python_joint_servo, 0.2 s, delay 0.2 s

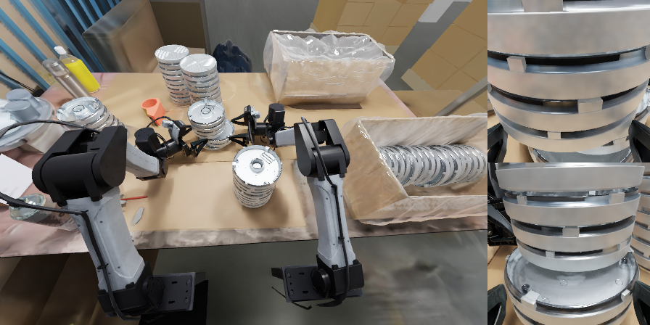R joints 8 149 97 36 -76 -15, 528 5 63, 10 99 -7, 99 -10 -1, 98. L joints 7 133 59 64 56 8, 505 151 63, 65 -75 -9, -76 -65 -1, 97. Camera 52 2 548, 54 -5 -84, -6 -100 3
right.servo_j([0.133, 2.601, 1.697, 0.622, -1.328, -0.264])
right.gripper.move(0.098)
left.servo_j([0.121, 2.316, 1.032, 1.119, 0.974, 0.141])
left.gripper.move(0.097)

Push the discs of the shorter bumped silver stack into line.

right.servo_j([0.186, 2.598, 1.697, 0.579, -1.418, -0.302])
left.servo_j([0.046, 2.313, 1.025, 1.113, 1.131, 0.142])
